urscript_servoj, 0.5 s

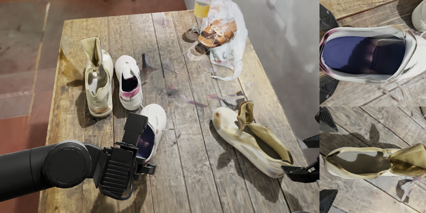R joints 58 -72 -77 -143 -132 82 -37, 254 -305 135, 29 19 -94, 54 -84 0, 101. L joints 79 123 66 -137 142 27 64, 319 122 51, 25 -11 -96, -41 -91 0, 80. Camera 159 77 714, 46 -7 -89, -15 -99 0
servoj([1.0141, -1.2639, -1.3449, -2.4895, -2.3023, 1.4330, -0.6399]) # right
rq_move(16) # right
servoj([1.3772, 2.1493, 1.1506, -2.3838, 2.4813, 0.4770, 1.1180]) # left
rq_move(66) # left

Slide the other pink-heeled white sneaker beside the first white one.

servoj([1.0758, -1.2670, -1.4042, -2.4980, -2.2778, 1.4136, -0.6014]) # right
rq_move(17) # right
servoj([1.4024, 2.3413, 1.1936, -2.2410, 2.5828, 0.3676, 1.1567]) # left
rq_move(105) # left
